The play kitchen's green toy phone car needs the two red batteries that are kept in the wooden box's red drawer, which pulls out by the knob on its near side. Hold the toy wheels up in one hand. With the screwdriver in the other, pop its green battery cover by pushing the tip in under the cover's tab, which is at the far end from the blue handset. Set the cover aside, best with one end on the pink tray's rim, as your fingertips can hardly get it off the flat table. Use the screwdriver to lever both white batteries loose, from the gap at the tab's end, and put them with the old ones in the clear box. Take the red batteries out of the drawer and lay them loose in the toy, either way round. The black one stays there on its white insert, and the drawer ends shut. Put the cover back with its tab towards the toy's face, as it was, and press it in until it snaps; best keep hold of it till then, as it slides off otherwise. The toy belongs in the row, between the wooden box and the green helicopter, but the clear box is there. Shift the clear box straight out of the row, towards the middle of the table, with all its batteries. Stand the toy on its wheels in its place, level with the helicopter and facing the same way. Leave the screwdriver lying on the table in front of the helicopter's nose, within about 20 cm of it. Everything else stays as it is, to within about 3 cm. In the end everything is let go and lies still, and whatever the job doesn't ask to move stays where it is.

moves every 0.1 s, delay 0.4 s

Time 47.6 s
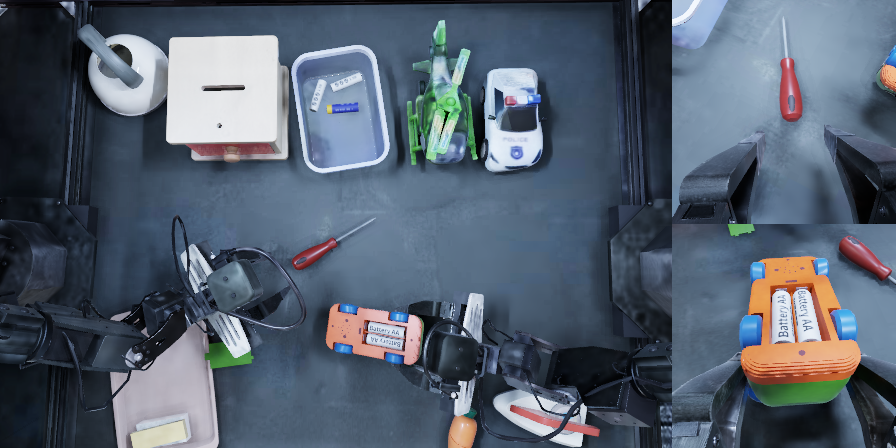C583 R512677237418556515518499598060 L473678259563569536549501413047

L504497503
L503497503
L502498502
hold
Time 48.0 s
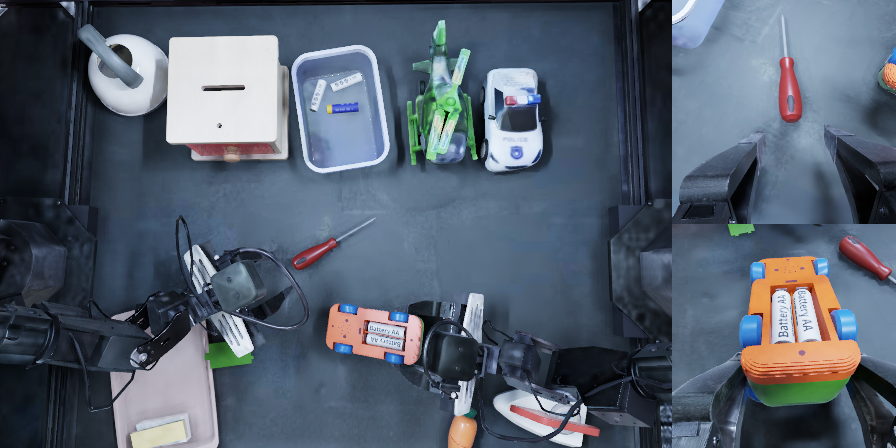C583 R512677237418556515518499598060 L474679259563568536549501413047

hold
hold
hold
L505504503
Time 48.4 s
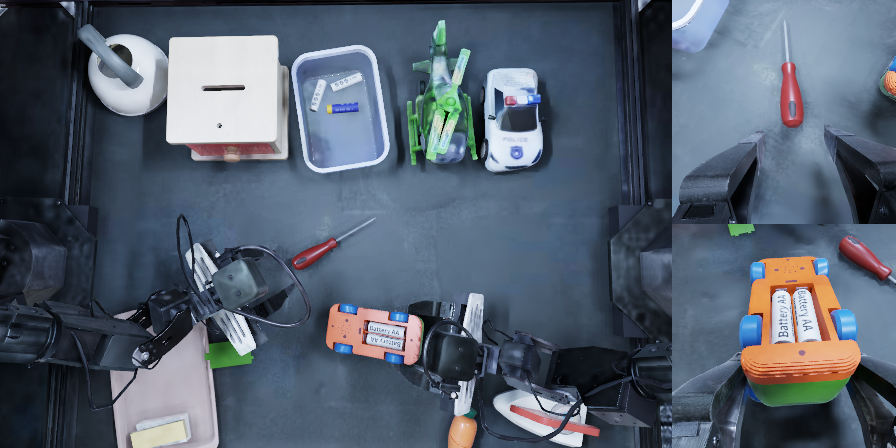C583 R512677237418556515518499598060 L474678260564568537550501413047

L511507504
L515515508
L518518509
L516517508
L513513506
L509509503
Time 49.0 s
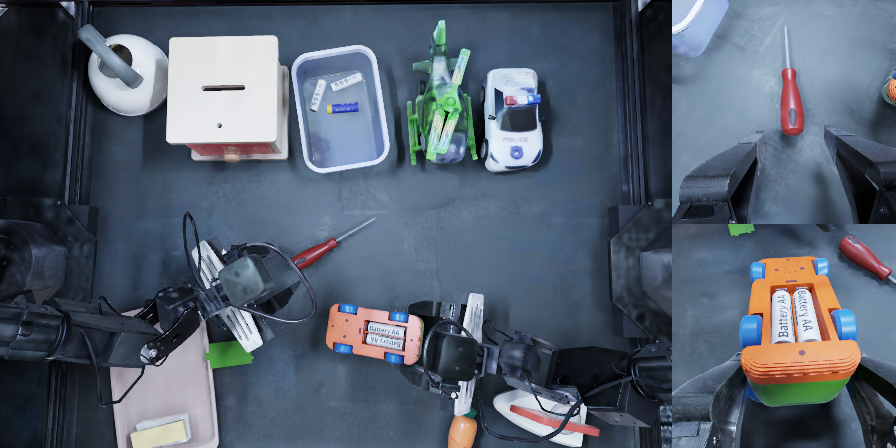C583 R512677237418556515518499598060 L478680262564567538550500414047

L506507502
L503505500
L501502499
hold
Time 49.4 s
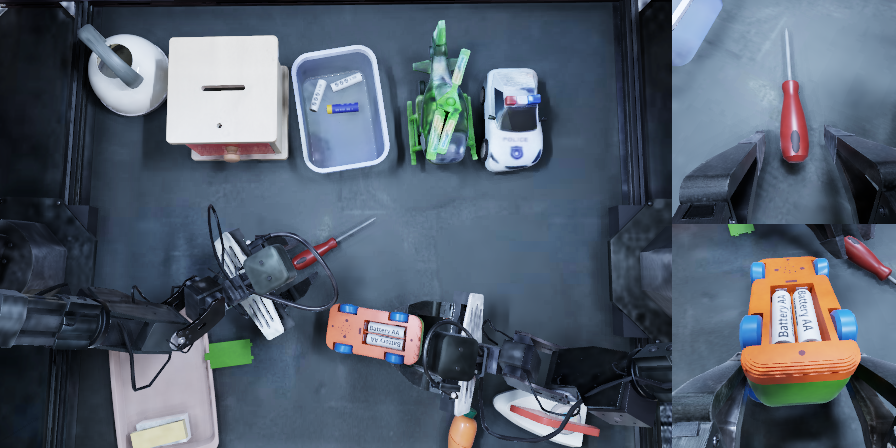C583 R512677237418556515518499598060 L483685264564567538550501414047

hold
hold
L500501499499500500460
L500501500500500500460
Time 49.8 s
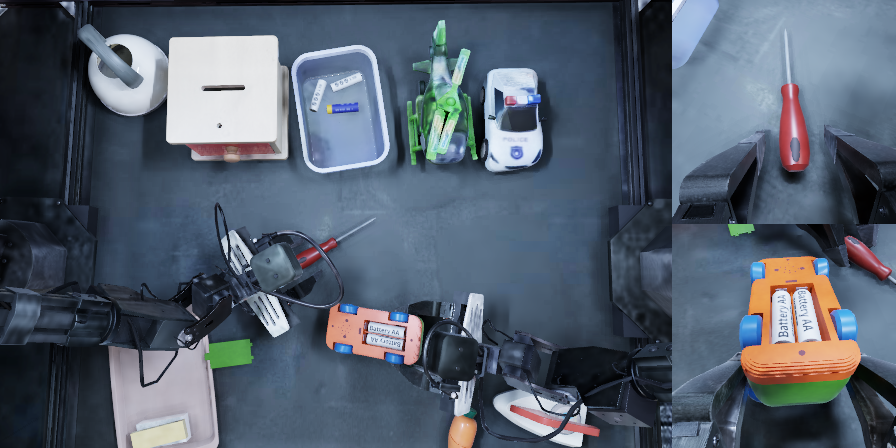C583 R512677237418556515518499598060 L484686265564567538550501413047

L500500499500500500467
L500500500500500500477
L499501500500500500477
L500500499500500500478
L500491500
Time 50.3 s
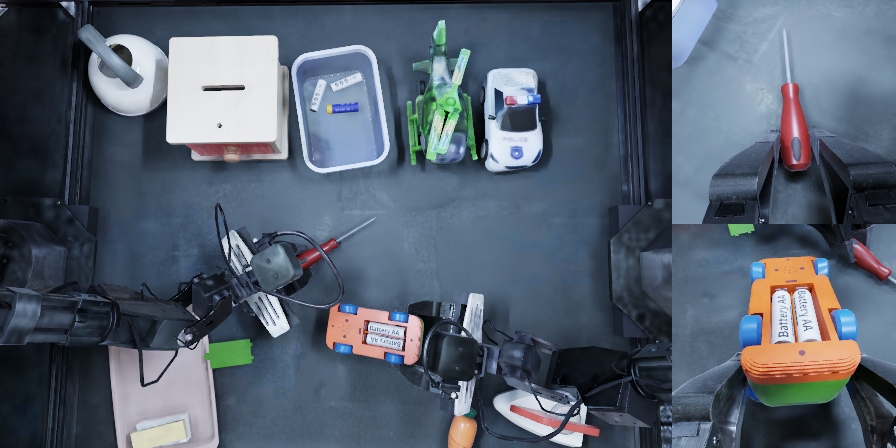C583 R512677237418556515518499598060 L484686265564567537550500413023

L500482499499500499490
L500466497491503495490
L500453495484506491490
L495448494476512493490
L491447490471517496490
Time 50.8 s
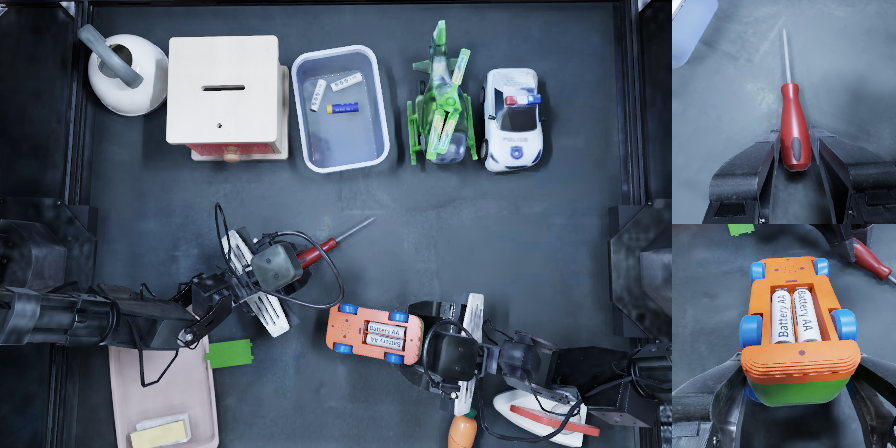C583 R512677237418556515518499598060 L483685265563568537550501413023

L493454486475519500490
L490469491484516505490
L489469490486521511490
L489464490493528521490
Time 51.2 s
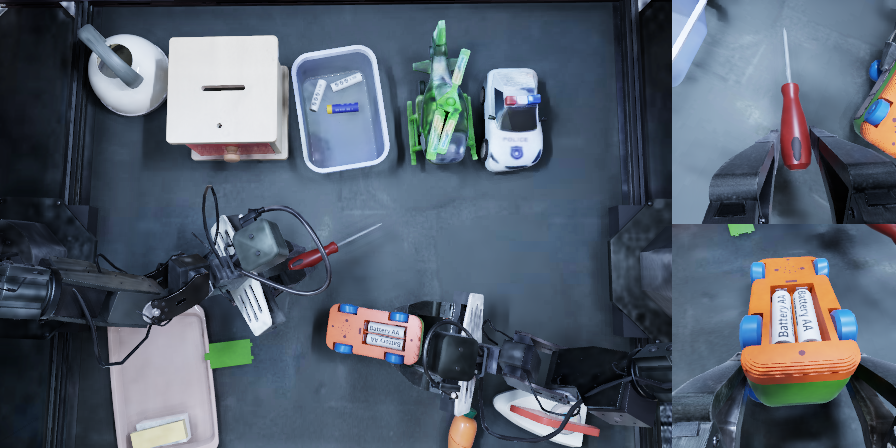C583 R512677237418556515518499598060 L483668262572569510538473412023

L489458493497530527490
L490460491507530530490
L491465489513529532490
L498467481519526530490
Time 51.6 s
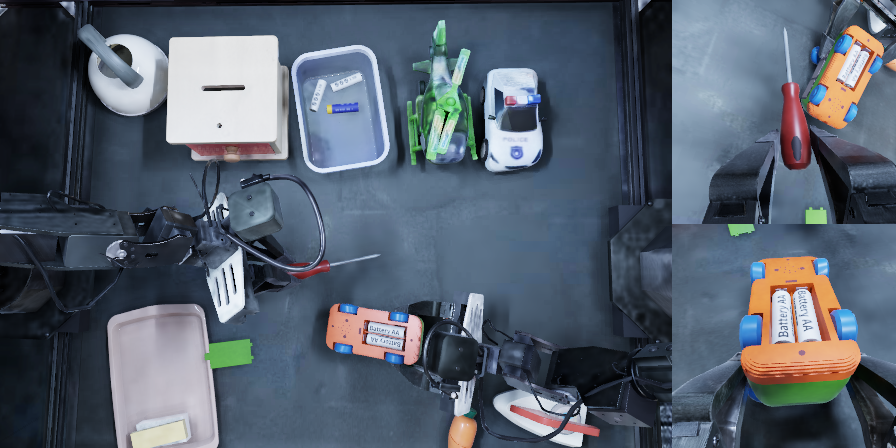C583 R512677237418556515518499598060 L480657257561576478522457412023

L502470472523525529490
L508474466522521521490
L511478464520517515490
L513491472514511509490
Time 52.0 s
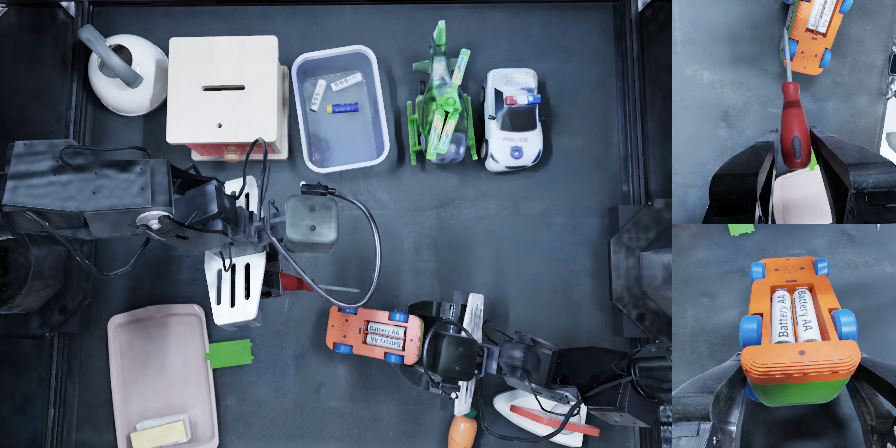C583 R512677237418556515518499598060 L478644254519595474504473404023

L514502479509506506490
L512510489505502503490
L510513495
L506507497
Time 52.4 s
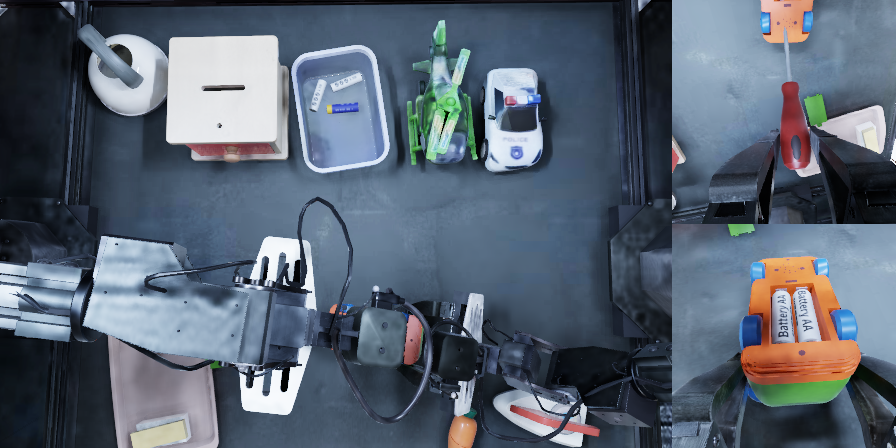C583 R512677237418556515518499598060 L481638242493600496486495401023

L504500496
L502496497
L501495497
L501496497
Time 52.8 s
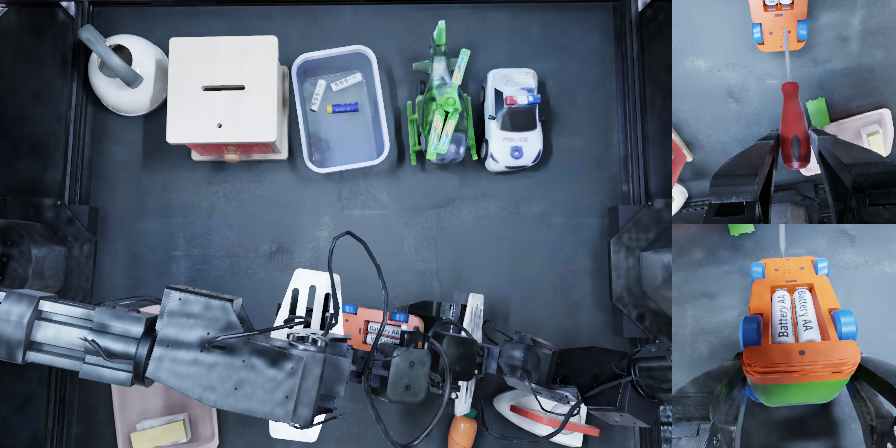C583 R512677237418556515518499598060 L484644240489599501485499401023

L501496497
L501496497
L501496498
L500497498
L500497500
L500498500
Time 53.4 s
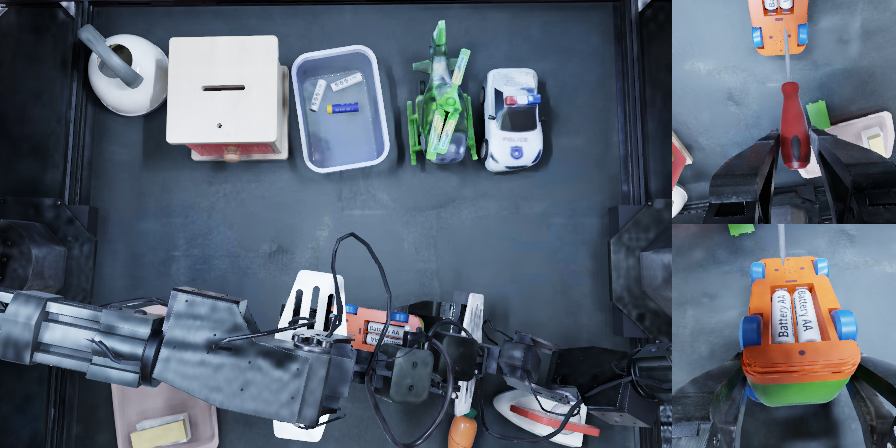C583 R512677237418556515518499598060 L484644240490599501485499401023

L500498500
L500498500
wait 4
L501503500499500498490
L504508500
L504512500
L503515501
L501514501
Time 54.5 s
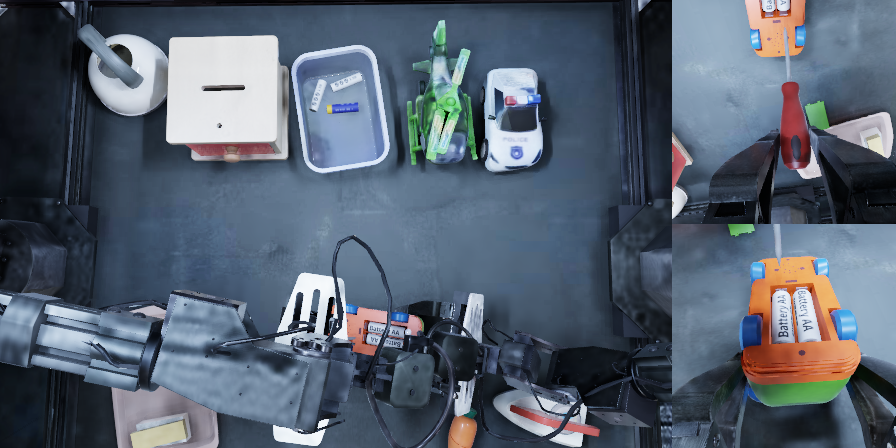C583 R512677237418556515518499598060 L485643239492600500484499401023

L498513502
L497512502
L498512502
L498511502
